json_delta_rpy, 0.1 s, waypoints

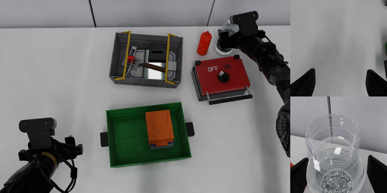R 638 -256 102, 82 21 -54, 25 -97 0, 69. L 254 247 149, 61 5 -79, 10 -100 1, 59. Camera 17 24 924, 43 0 -90, 0 -100 0

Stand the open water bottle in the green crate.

{"right": {"position": {"x": 0.9, "y": -0.1, "z": 0.2}, "rotation": {"roll": -0.2, "pitch": 0.0, "yaw": 0.3}, "grip": 0.49}, "left": {"position": {"x": 0.5, "y": 0.8, "z": 0.5}, "rotation": {"roll": 0.3, "pitch": 0.1, "yaw": 0.2}, "grip": 0.60}}
